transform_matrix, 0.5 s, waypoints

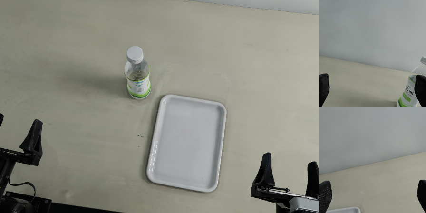R 188 -300 244, 100 4 -6, 2 -97 -23, 100. L 186 289 241, 100 -9 2, -9 -97 24, 100. Camera 5 -55 953, 35 6 -93, 16 -99 0
right matrix: 0.063 0.022 0.998 0.188 -0.230 -0.973 0.036 -0.300 0.971 -0.232 -0.056 0.244; gripper: 0.100
left matrix: 0.003 -0.094 0.996 0.186 0.236 -0.967 -0.092 0.289 0.972 0.236 0.019 0.241; gripper: 0.100

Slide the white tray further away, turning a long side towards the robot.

right matrix: 0.449 0.230 0.864 0.227 0.215 -0.966 0.146 -0.270 0.868 0.120 -0.483 0.212
